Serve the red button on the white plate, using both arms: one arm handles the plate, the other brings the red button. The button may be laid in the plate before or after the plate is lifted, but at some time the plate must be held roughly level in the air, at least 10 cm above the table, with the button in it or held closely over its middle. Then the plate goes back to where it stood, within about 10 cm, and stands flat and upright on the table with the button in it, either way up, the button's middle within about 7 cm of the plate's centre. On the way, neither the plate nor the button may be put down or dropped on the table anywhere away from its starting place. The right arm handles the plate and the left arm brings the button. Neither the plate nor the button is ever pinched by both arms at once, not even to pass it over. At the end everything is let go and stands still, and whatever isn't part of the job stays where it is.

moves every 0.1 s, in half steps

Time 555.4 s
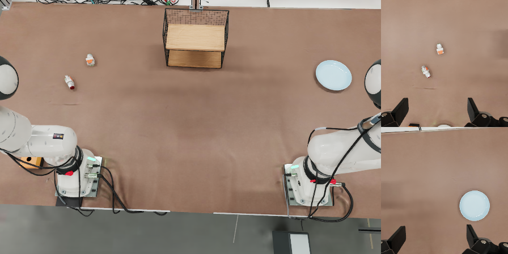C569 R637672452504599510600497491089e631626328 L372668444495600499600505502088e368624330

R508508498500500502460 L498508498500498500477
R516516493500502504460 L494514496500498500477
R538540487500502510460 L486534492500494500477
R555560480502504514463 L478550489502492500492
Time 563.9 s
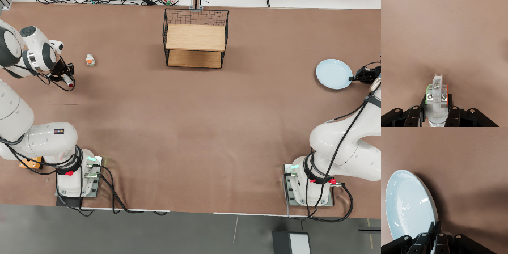C569 R707787429441577523572564473006e672659360 L336785426501600500586499551032e358632352

R480374493 L512394488
R472374485 L518396485
R465382479494500502493 L519404483
R467410473492498502493 L517430483
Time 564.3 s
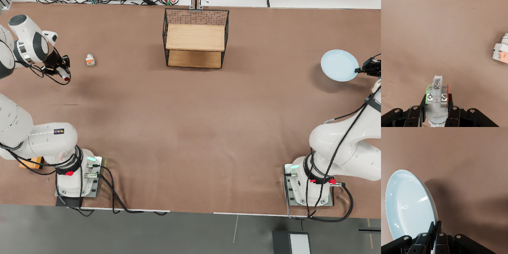C569 R706773431441576526572565475006e668651356 L338771425502600500585498552032e360627341

R471436473492498502493 L516454485500504504490
R479462473490498502493 L508478490498504506490
R485480474490500502493 L504496492498504506490
R489488476490498500493 L502504494498504506490
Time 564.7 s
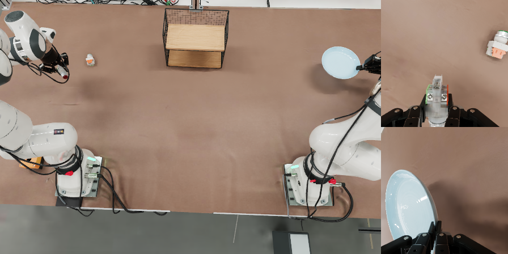C569 R703766430440576527571565475006e666647353 L340765424502600501585498552032e361625334

R491490478490498500493 L500506496498504504490
R493488480490498500493 L500504498498504504490
R495486482490498500493 L500502500498504504490
R494486486492500500493
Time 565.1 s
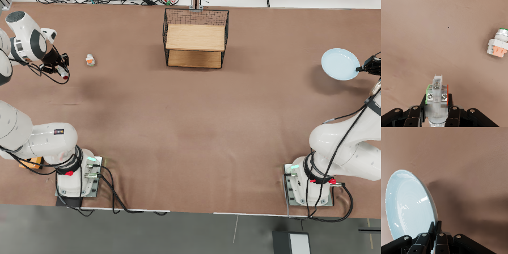C569 R703766428440576524571565473006e666647352 L340765424501600500586499551032e362625334

R496486492
R496490496
R496496498 L496502500
L494502498
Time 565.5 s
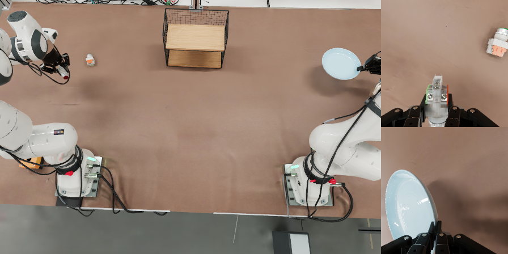C569 R703764427440577523571564472006e665646351 L340765424500600500586500551032e362625334

R498504500 L496502500
R500506500
R500504502
R502502504
R502502504
R502502504
R504502504
R504502504
R504502502
R504502502
R504502502
R504502502
R504502502
R504502502
hold
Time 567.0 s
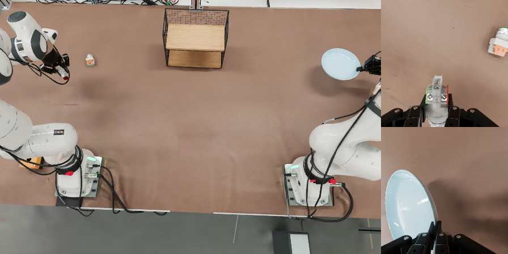C569 R702765427440577523571564472006e665645351 L340765423500600500586500551032e362625334

hold
R494500500 L510498500
R484500499 L522496499
R460498493 L556490492
R438498486 L586486485
R401494475 L627478476
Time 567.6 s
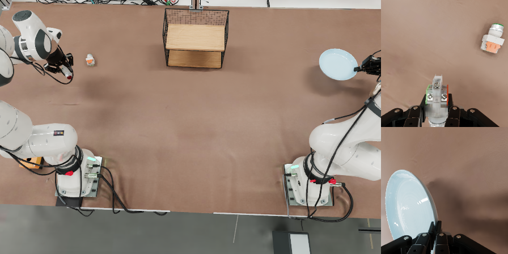C569 R699766427440577522571564472006e663644351 L347765424500600499586500550032e363625334

R375486468 L655470463
R345476461 L673462452
R327470458 L678458446
R314468454504506500493 L676456444
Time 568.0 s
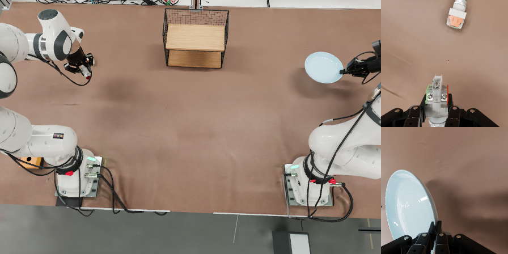C569 R679766424440577519573563474006e655637346 L373762421499600499587501549032e367624329

R312468452506508502493 L674458444
R314468450506508502493 L672460444
R318470448504508502493 L672464446
R324472450504510502493 L670464449
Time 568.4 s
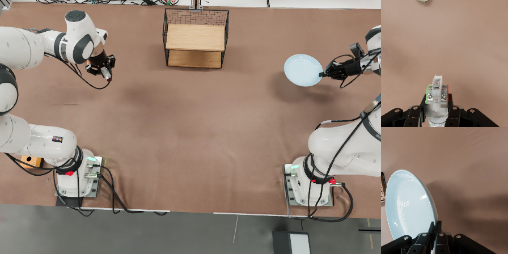C569 R652764418440577520573564474006e644630335 L400757415499600500587501549032e371623323

R326472452504510502493 L673462454
R326472450504510502493 L673462460
R328472449502508500493 L675462462
R330472447502508500493 L679466464498496496490
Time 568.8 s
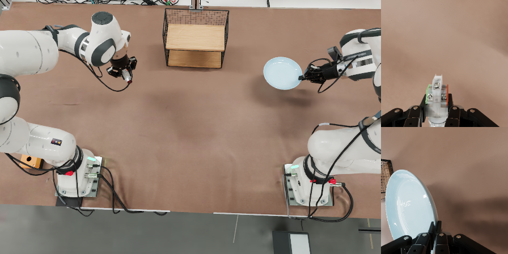C569 R625763413440577520573564474006e635625325 L426751409499600502587500549032e375623322

R332472447504508500493 L681472466496496496490
R336472445504508502493 L683478468494496496490
R338472441504508502493 L683480472494496498490
R342472439502508502493 L681482476
